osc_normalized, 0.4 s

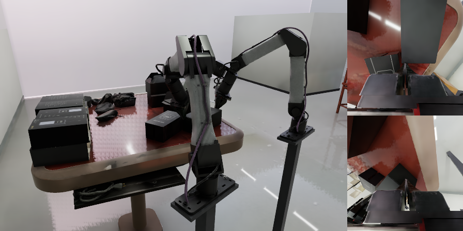R 340 -147 64, 37 15 -92, -64 -68 -37, 0. L 354 58 80, 7 -57 -82, -99 -13 1, 0. Camera -371 769 469, 70 -62 -36, -67 -74 -1

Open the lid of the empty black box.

[0.000, -0.006, -0.004, -0.005, 0.006, 0.000, 1.00, -0.001, -0.003, 0.059, 0.012, -0.004, 0.010, 1.00]
